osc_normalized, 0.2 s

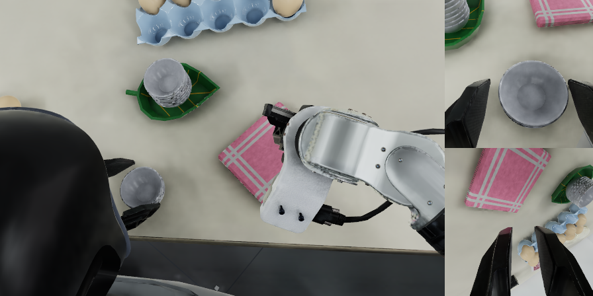R 251 -85 106, 40 42 -82, 15 85 51, 19. L 209 115 33, 54 -67 -51, -77 -64 1, 67. Camera -17 -195 727, 36 27 -89, 12 -96 -24

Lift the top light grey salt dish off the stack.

[0.000, 0.000, 0.000, 0.000, 0.000, 0.000, 0.52, 0.001, -0.006, 0.001, -0.001, -0.002, -0.004, -0.11]
